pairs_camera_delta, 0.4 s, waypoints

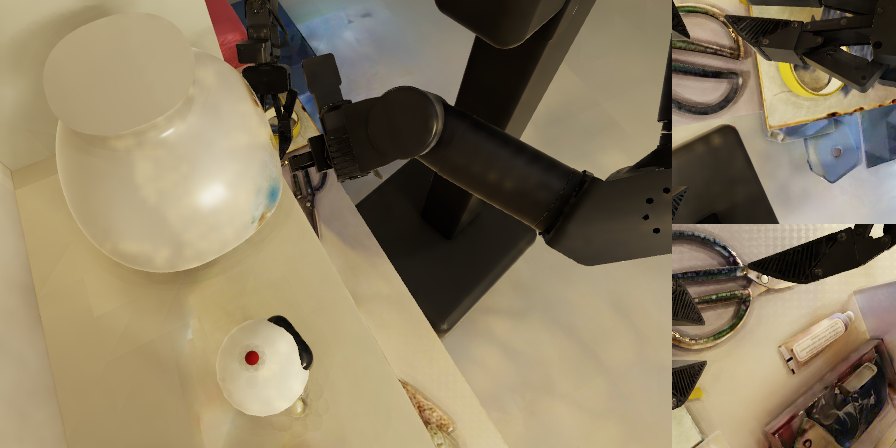R -121 -138 831, 2 92 39, -100 1 3, 25. L -18 -123 801, -14 -5 99, 95 -29 12, 98. Camera 719, -3 -46 -89

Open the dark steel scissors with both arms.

R: position x=-1 y=+11 z=+4 rotation rx=+0.4 ry=-0.6 rz=-0.3 grip=+1 | L: position x=-3 y=-1 z=+17 rotation rx=+0.1 ry=+0.0 rz=-0.5 grip=-48
